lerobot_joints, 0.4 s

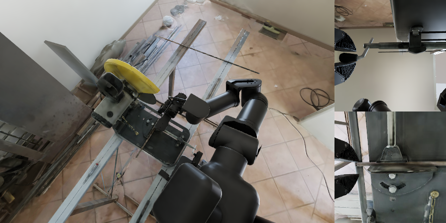R joints 12 -67 13 -149 42 56 78, 335 -300 100, 32 0 -95, 95 1 32, 21. L joints 1 35 -71 -122 94 16 2, 59 -206 109, 0 -100 -9, 0 -9 100, 19. Camera 134 -17 1025, 19 -31 -93, -85 -53 0
{"right_j1.pos": 11.6, "right_j2.pos": -67.2, "right_j3.pos": 13.1, "right_j4.pos": -149.0, "right_j5.pos": 42.1, "right_j6.pos": 55.9, "right_j7.pos": 77.8, "right_grip.pos": 20, "left_j1.pos": 0.8, "left_j2.pos": 34.8, "left_j3.pos": -70.9, "left_j4.pos": -121.5, "left_j5.pos": 93.9, "left_j6.pos": 16.0, "left_j7.pos": 1.8, "left_grip.pos": 18}

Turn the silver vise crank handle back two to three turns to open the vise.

{"right_j1.pos": 7.7, "right_j2.pos": -65.8, "right_j3.pos": 17.8, "right_j4.pos": -147.1, "right_j5.pos": 43.7, "right_j6.pos": 55.7, "right_j7.pos": 79.5, "right_grip.pos": 21, "left_j1.pos": 0.9, "left_j2.pos": 34.8, "left_j3.pos": -70.8, "left_j4.pos": -122.1, "left_j5.pos": 94.4, "left_j6.pos": 16.0, "left_j7.pos": 3.1, "left_grip.pos": 35}
